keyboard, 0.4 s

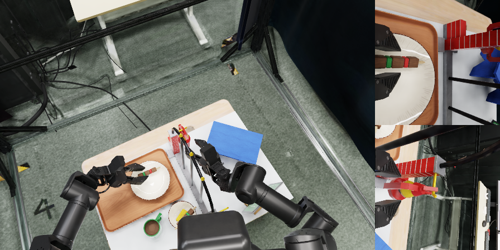R -4 1190 482, -49 51 71, 82 0 57, 40. L -225 1315 400, 64 71 29, 41 0 -91, 37. Camera 1359, -2 90 44, 100 2 0

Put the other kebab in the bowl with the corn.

L> e1 x37
